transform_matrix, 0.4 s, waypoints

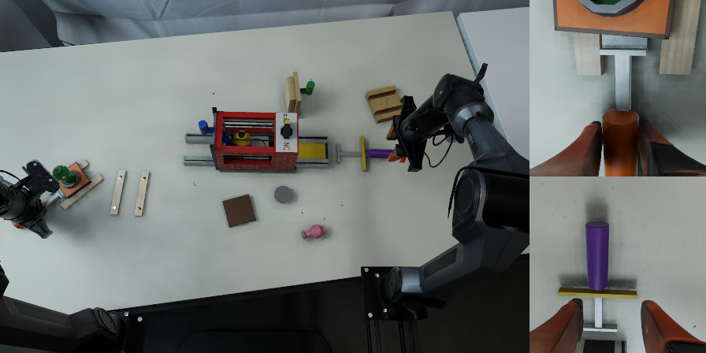R 301 -355 97, 3 14 -99, -99 16 0, 35. L 287 463 19, 17 13 -98, -78 -59 -21, 23. Camera 6 -2 869, 32 -7 -94, -14 -99 2
right matrix: -0.155 -0.988 0.026 0.301 -0.978 0.157 0.138 -0.355 -0.140 -0.004 -0.990 0.097; gripper: 0.035
left matrix: 0.600 -0.782 0.171 0.287 -0.800 -0.585 0.130 0.463 -0.002 -0.215 -0.977 0.019; gripper: 0.023

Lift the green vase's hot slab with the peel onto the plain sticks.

left matrix: 0.589 -0.792 0.159 0.259 -0.808 -0.576 0.123 0.497 -0.006 -0.201 -0.980 0.016; gripper: 0.011
